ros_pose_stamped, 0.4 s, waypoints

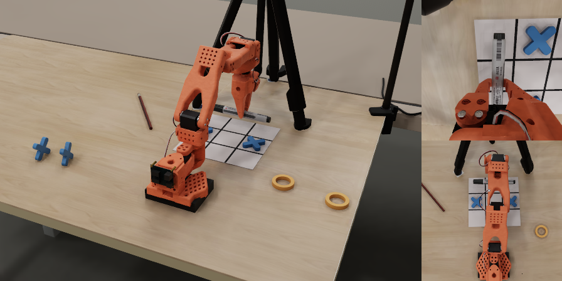R 264 -13 42, -1 1 -100, -100 1 1, 15. Camera -677 -368 565, 78 36 -51, 42 -91 0
pose: {position: {x: 0.2643, y: -0.0126, z: 0.0417}, orientation: {x: -0.703, y: 0.711, z: 0.008, w: 0.000}}
gripper: {position: 0.0150}

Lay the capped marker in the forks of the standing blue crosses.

pose: {position: {x: 0.2651, y: -0.0122, z: 0.0438}, orientation: {x: -0.703, y: 0.711, z: 0.007, w: 0.002}}
gripper: {position: 0.0022}
